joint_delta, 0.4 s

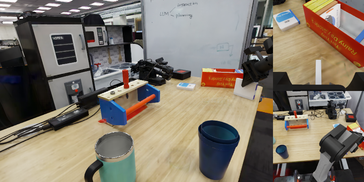R joints -56 107 49 12 -21 -21, 272 -318 71, 67 -34 -67, -45 -90 0, 42. Camera 238 587 342, 61 -71 -36, -77 -64 -5

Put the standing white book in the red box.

R500500500499500500458
